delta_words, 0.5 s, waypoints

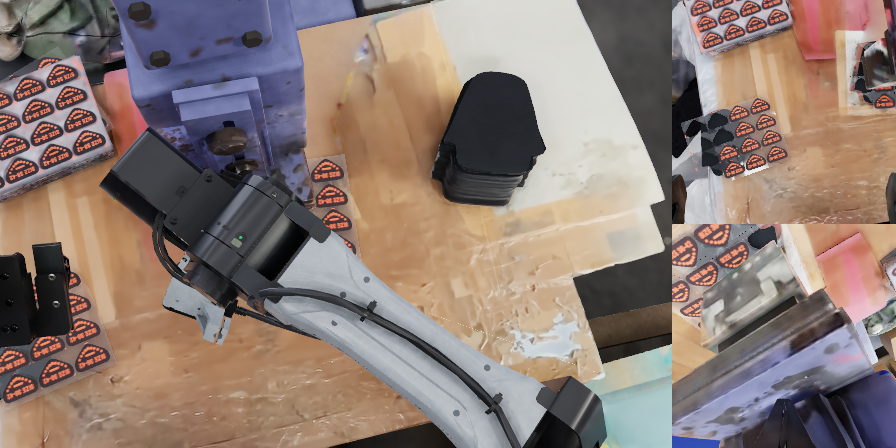R -95 746 238, -10 88 47, -93 -25 28, 0. L -271 649 146, -3 88 47, 100 -1 9, 98. Camera 950, 0 96 28, 100 0 0

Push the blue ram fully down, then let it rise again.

R down 35 tipaway 0 L right 0 open 1
